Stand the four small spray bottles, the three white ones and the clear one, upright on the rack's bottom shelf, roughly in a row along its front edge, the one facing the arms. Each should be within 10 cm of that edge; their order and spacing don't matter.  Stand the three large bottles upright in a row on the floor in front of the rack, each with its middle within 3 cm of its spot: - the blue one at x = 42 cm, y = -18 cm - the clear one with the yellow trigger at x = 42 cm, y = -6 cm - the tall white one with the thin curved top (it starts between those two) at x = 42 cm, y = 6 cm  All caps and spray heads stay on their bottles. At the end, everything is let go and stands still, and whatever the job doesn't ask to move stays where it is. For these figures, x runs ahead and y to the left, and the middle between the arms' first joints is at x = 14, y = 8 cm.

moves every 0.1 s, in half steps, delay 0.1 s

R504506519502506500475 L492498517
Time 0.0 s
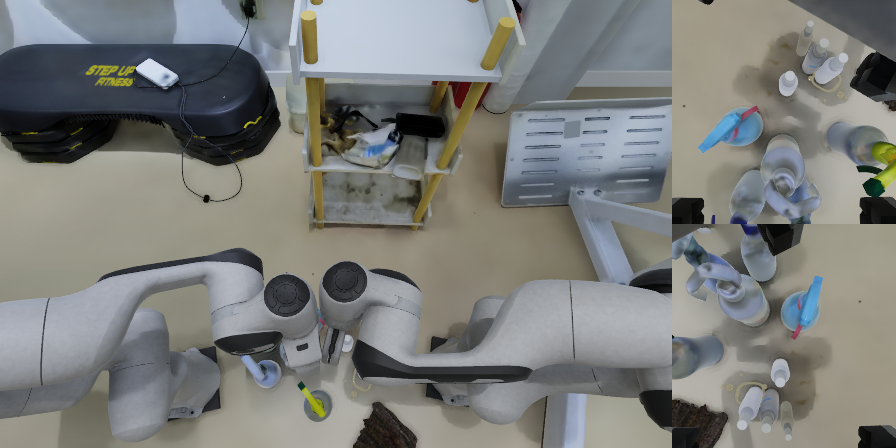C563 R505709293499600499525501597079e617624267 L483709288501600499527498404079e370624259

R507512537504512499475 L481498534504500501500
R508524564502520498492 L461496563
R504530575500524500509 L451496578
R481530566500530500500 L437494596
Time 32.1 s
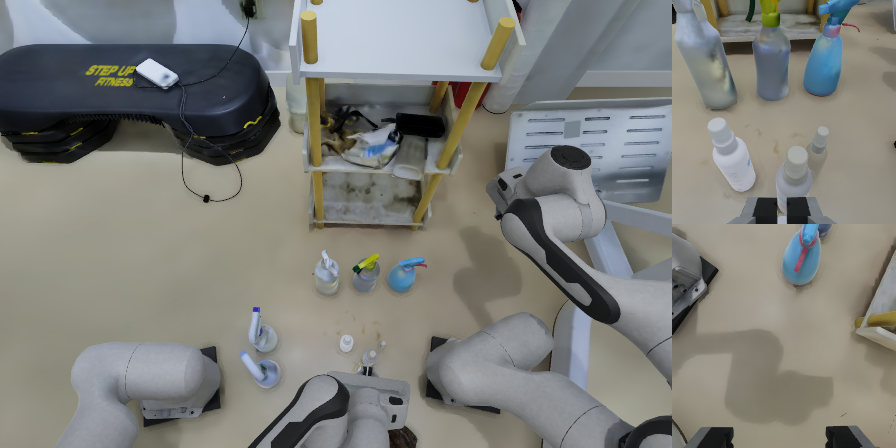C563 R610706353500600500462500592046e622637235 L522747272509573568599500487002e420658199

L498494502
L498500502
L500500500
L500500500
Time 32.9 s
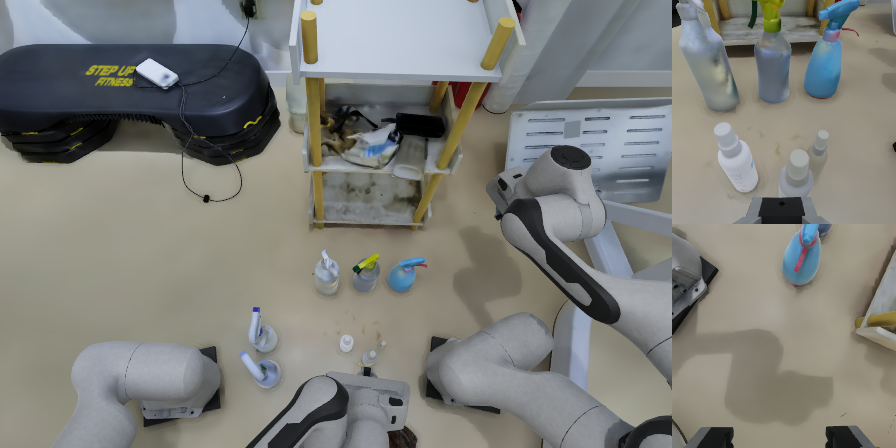C563 R610706353500600500462500592046e622637235 L522745272509573568599500487000e419657199

hold
L499502494503512510534
L498502486503524523534
L497504473505542539526
L496504467507556553505
L495504463510562560500
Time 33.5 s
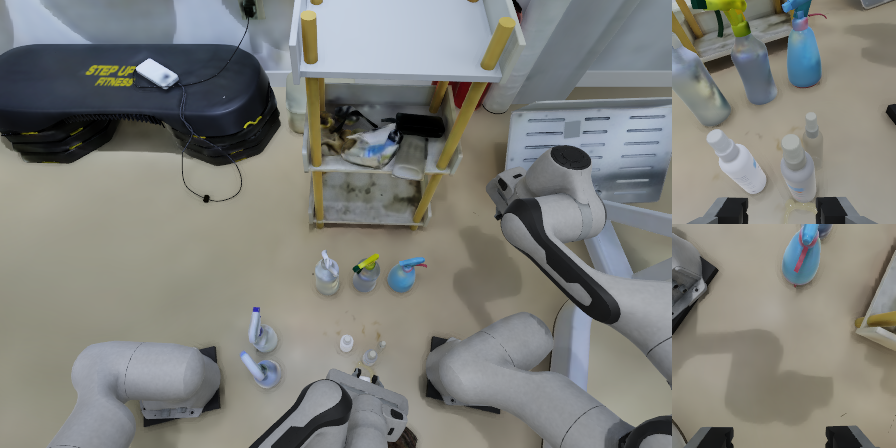C563 R610706353500600500462500592046e622637235 L521746268510573568590523463034e419653201

L495504461510566564500
L495504461510566564500
L497506461510566564500
L497506463511566566500
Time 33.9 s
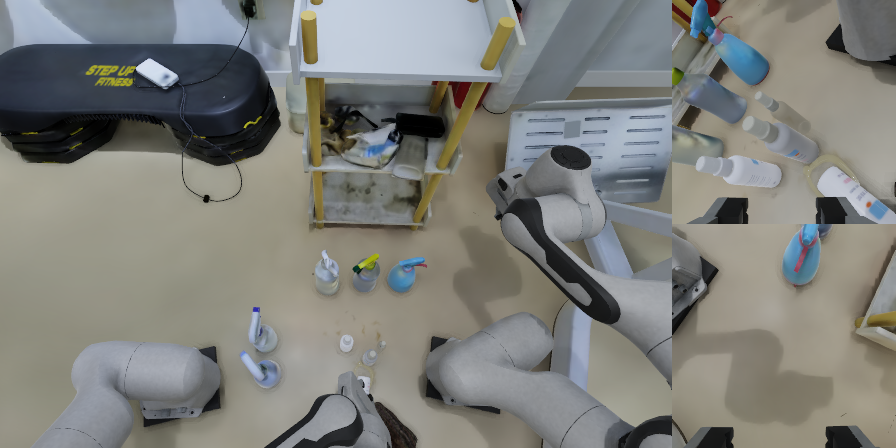C563 R610706353500600500462500592046e622637235 L520747259510572569540560431034e419646207

L497506463511566566500
L497504463509566566500
L497506463509566566500
L497510463511564566500e515488520
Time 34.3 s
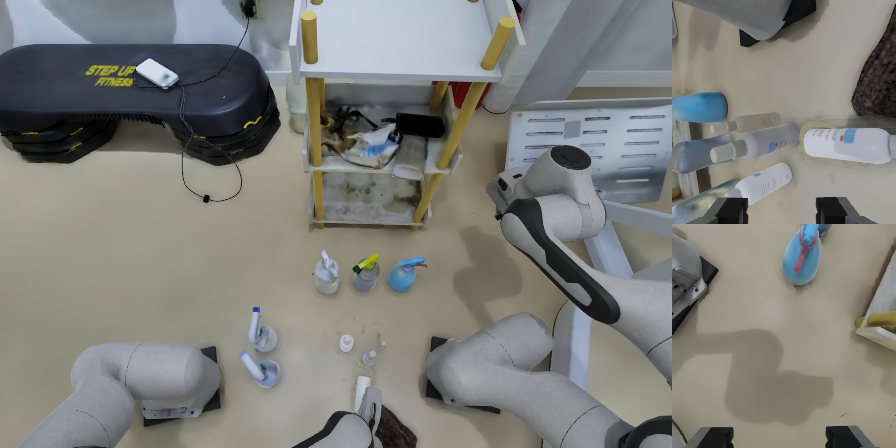C563 R610706353500600500462500592046e622637235 L519749251510571569469569434034e421640214

L499514464511564566500e517496510
L497530463511564566500
L497542465511564566500
L499554474510558560500
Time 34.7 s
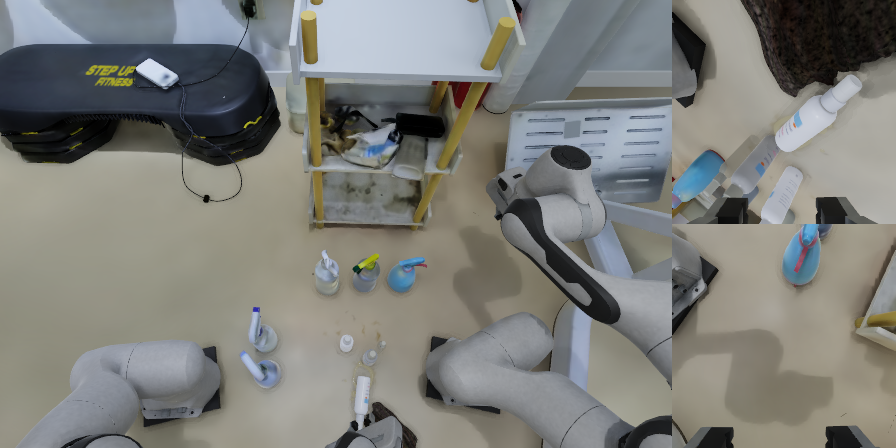C563 R610706353500600500462500592046e622637235 L518755242510570571410537476034e426639216

L501558476509552554500
L502552482506540543500
L502542484506530533500
L501524492503518521500
